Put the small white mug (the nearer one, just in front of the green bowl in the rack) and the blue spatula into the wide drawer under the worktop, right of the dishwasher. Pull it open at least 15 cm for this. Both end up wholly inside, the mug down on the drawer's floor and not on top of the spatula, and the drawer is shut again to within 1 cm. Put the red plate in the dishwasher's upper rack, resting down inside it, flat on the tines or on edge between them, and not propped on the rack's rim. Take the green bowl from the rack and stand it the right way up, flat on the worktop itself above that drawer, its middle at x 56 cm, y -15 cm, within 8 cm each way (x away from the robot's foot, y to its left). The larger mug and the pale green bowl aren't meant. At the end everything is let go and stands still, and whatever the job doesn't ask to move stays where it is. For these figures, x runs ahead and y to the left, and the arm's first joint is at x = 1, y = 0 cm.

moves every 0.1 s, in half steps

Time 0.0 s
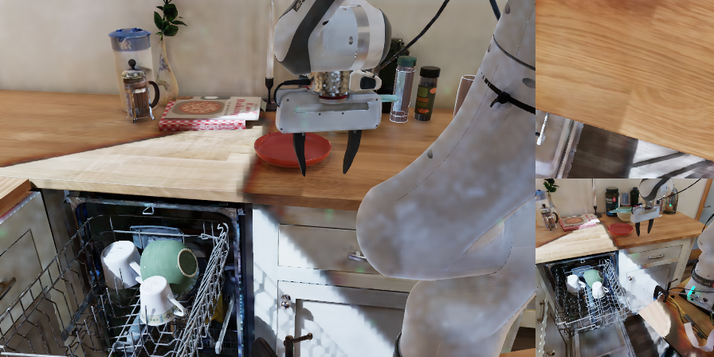C528 R529600446499600497598501518083e555482344

R506510486505480487500
R513518471511458472500
R517526458514442462500
R517528449518436460500
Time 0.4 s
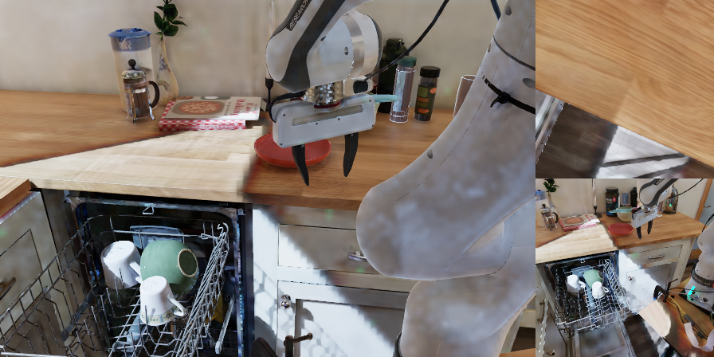C528 R530604444512599501593488536083e554482344

R521524443515436459500
R525520443514436460500
R530520443510434457500
R531524445508432454500
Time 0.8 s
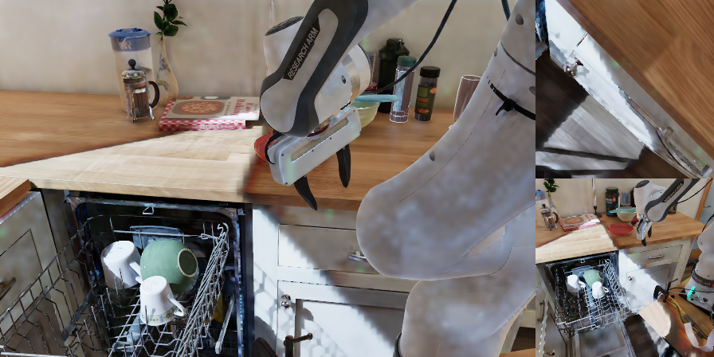C528 R532610437531594513572468562083e552483339

R530534443504430449500
R532540442502430445500
R532546444500430442500
R532550448498432441500
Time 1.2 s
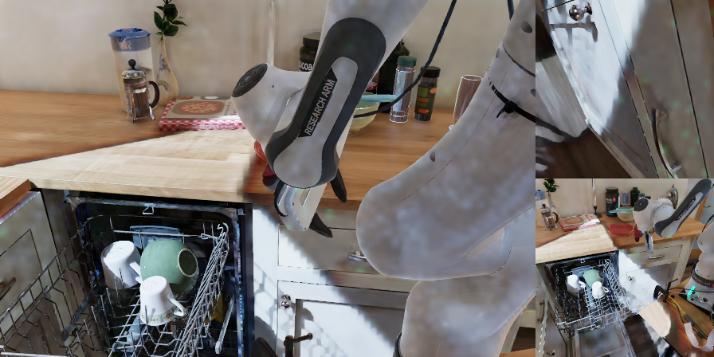C528 R535617428549583528533453582083e549483337

R532554451496436442500
R529556455493438441500
R525560456491440442500
R522562458492442444500
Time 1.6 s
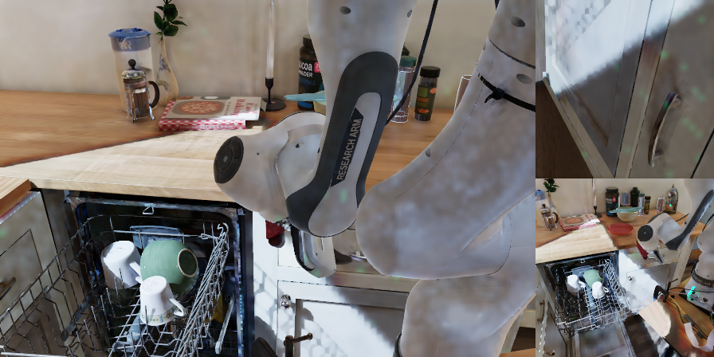C528 R539624421560566545488452587083e544483343

R514548471494460461500
R507532483495480480500
R502514499498492492500
R501498511
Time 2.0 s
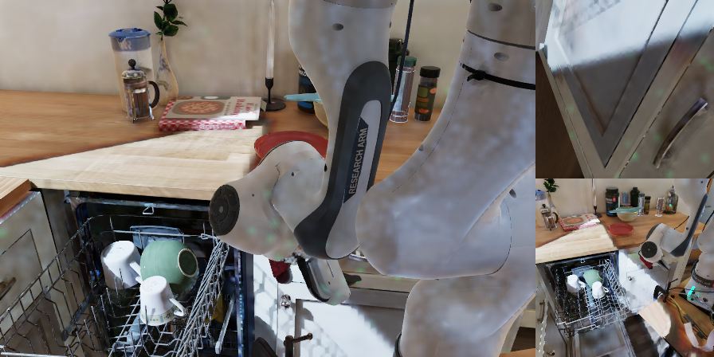C528 R541630416562561549472458587083e541484353

R501492515504496498500
R502492513
R504494509
R503494505
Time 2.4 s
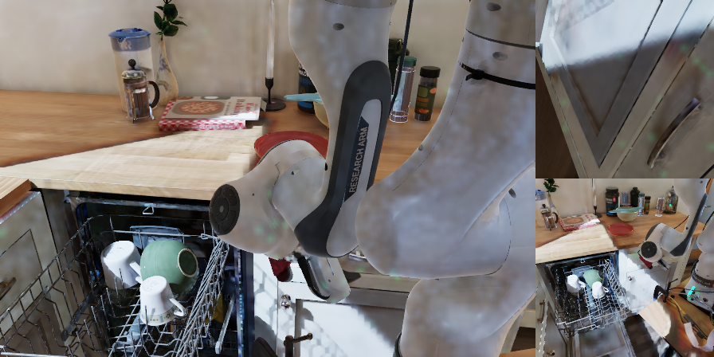C528 R540630418562560550471458586083e541484354

R502496504
R501496502
hold
hold
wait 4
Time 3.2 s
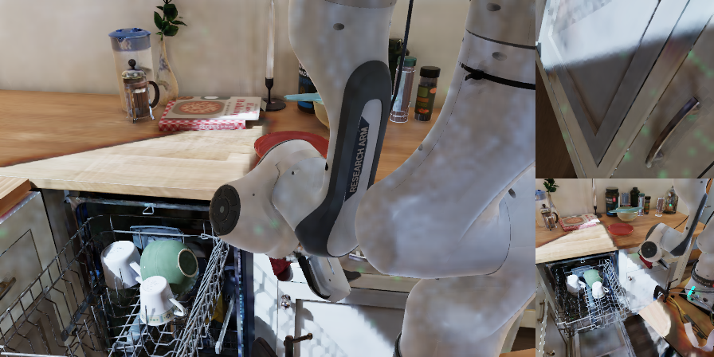C528 R541630418562560551471457586083e541484353

hold
hold
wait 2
R503502496
R529526519
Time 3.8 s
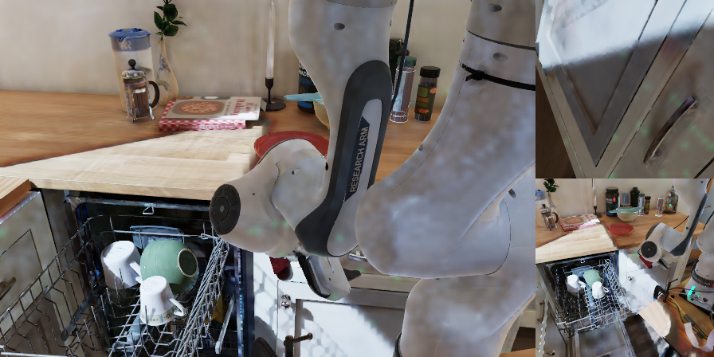C528 R541629418562559551471457585083e541484353

R554550542
R579576557
R591602558492510502500
R587614555489512501500
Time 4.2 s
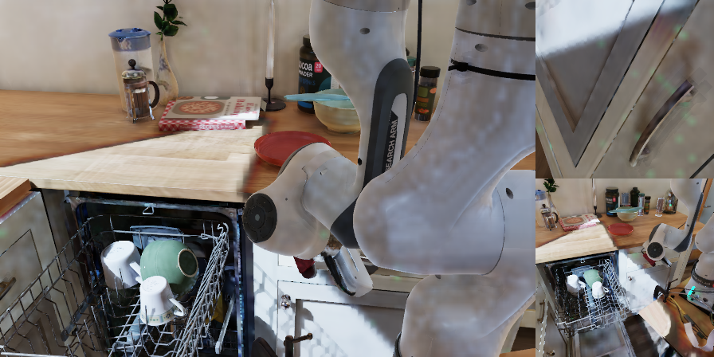C528 R552634428560557556466454582083e544486366

R578618558489512501500
R562610554492510502500
R554600547494508501500
R537578529494506501500
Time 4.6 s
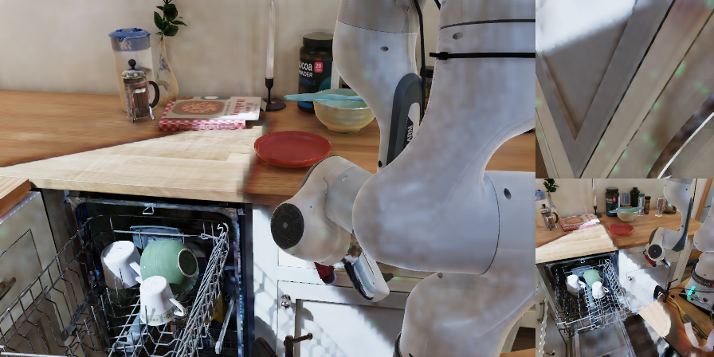C528 R562646436561558553469456584083e549493386

R522560514496506500500
R515548504
R515542499
R518542496498504501500
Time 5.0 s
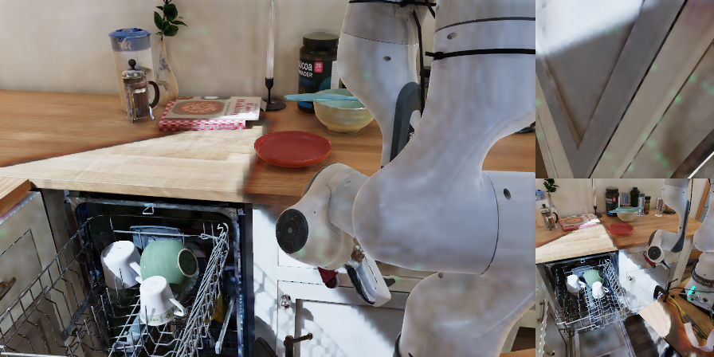C528 R564650438561559553470456585083e551497392

R520546495496506504500
R518542496495506503500
R513536496495506503500
R509534496496506502500
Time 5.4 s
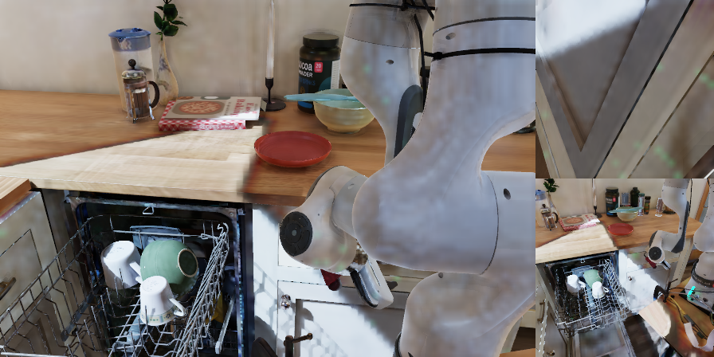C528 R565652438561560552471456585083e552498394

R508530494496504502500
R508530494
R508528494
R508526494
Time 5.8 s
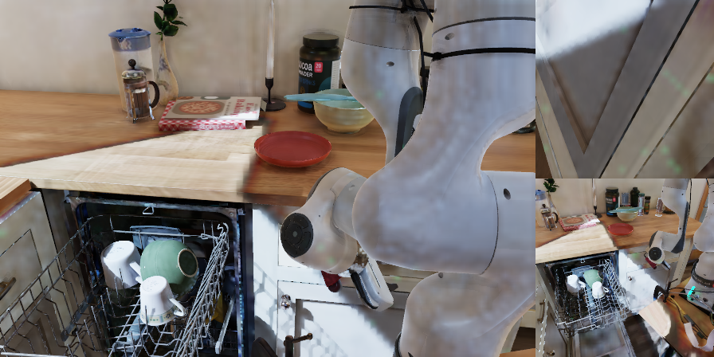C528 R566653437561560551472456585083e552499395

R505520497
R502512499
hold
hold
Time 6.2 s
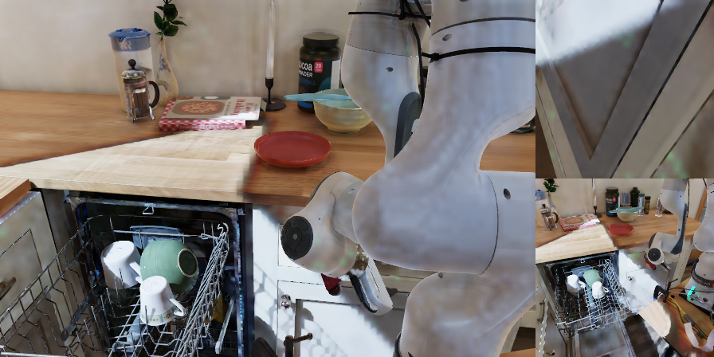C528 R566656437561561550473457586083e553501398

R501496497
R501496497
R501496497
R501496497
R501496497
R501496497
R501496497
R501496497
R499496498
R499496498
R499496498
R499496498
R499496498
hold
R496498488
R497500479498502501500
R490498458492506502493
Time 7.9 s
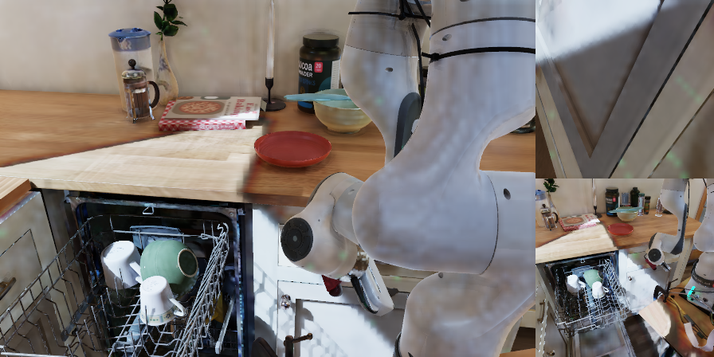C528 R566656437562560550472457586083e553501398

R484498436487512504493
R477494413481516507487
R474494397476520510489
R470492385471520510482
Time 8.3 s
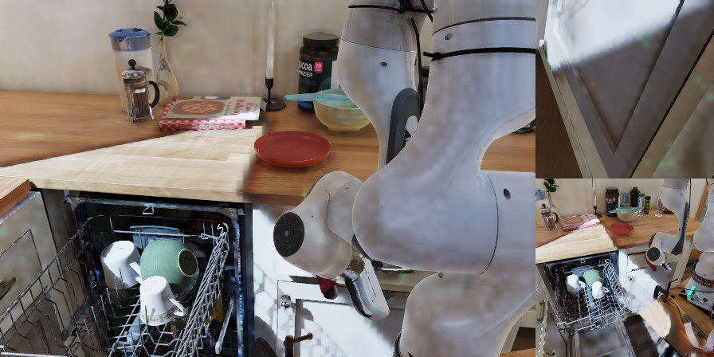C528 R564655429564564543480461590065e551498394

R470490381468520511486
R476494407474516511493
R475494410476516510487
R474492412476516510488
